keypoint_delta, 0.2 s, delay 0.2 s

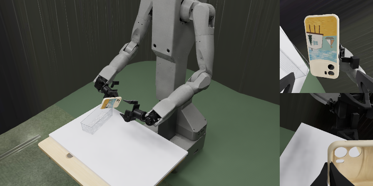R -141 1088 1495, 68 19 -71, -60 -42 -68, 3. L -103 1048 1373, -82 -1 57, 27 -89 37, 89. Base. Camera 1305, 0 56 83, 100 0 0

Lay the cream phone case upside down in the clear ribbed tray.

R480478520478563512485569516 L507500495503494501499502500 B500500500
